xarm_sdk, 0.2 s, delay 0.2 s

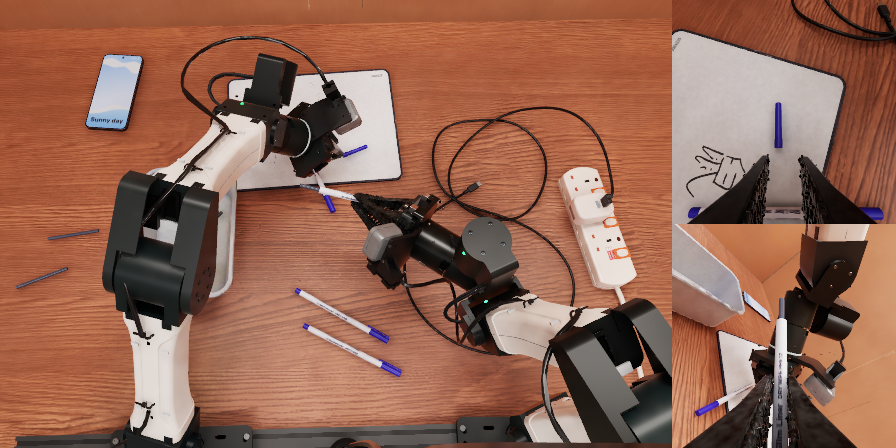R 313 -19 174, 59 81 -6, 50 -30 81, 8. L 462 16 58, 22 -61 -76, -94 -34 0, 19. Camera 7 24 905, 35 -1 -93, -3 -100 0
right.set_servo_cartesian([313.0, -18.7, 173.6, 94.2, -35.7, 141.6])
right.set_gripper_position(71)
left.set_servo_cartesian([462.4, 15.6, 58.0, 179.9, -40.3, -69.9])
left.set_gripper_position(169)

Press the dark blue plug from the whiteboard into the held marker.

right.set_servo_cartesian([313.7, -19.5, 174.6, 94.9, -48.6, 140.4])
right.set_gripper_position(5)
left.set_servo_cartesian([465.3, 12.8, 41.5, 178.7, -39.4, -66.9])
left.set_gripper_position(175)
